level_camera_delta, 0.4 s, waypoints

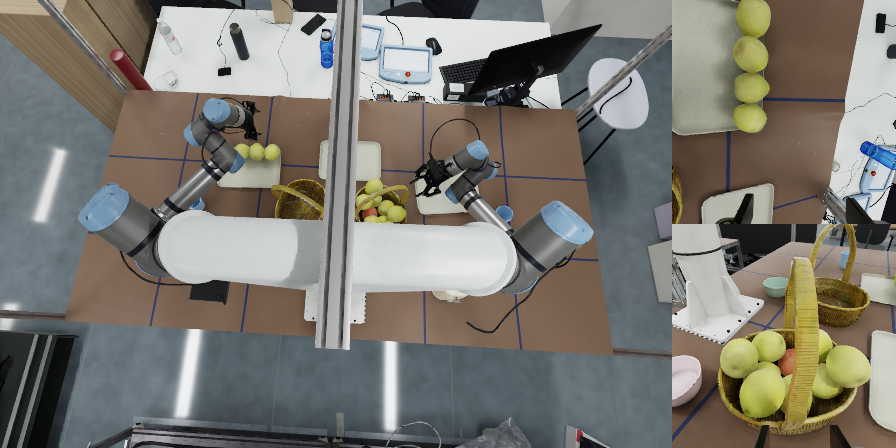R 336 1404 580, -66 71 -24, -36 -1 93, 60. L -322 1265 817, 26 87 41, -3 -42 91, 87. Camera 1587, 0 96 29, 100 0 0

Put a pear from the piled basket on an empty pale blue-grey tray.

R471531487500500500501 L500500500500500500501
